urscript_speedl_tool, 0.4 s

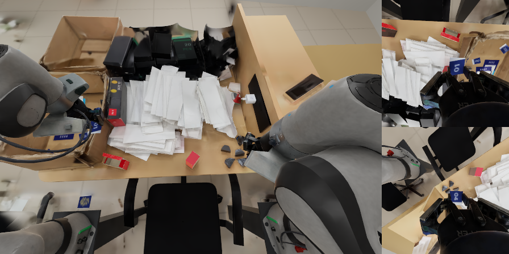R 218 482 113, -1 100 2, -86 -2 50, 40. L -360 559 253, 3 100 4, -99 4 -12, 46. Camera 793, 2 92 40, 100 -3 0

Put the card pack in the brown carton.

speedl(in_tool([0.081, 0.098, 0.069, 0.00, 0.01, -0.16]), a=5) # right
rq_move(255) # right
speedl(in_tool([-0.076, 0.089, -0.003, 0.02, 0.01, -0.03]), a=5) # left
rq_move(238) # left
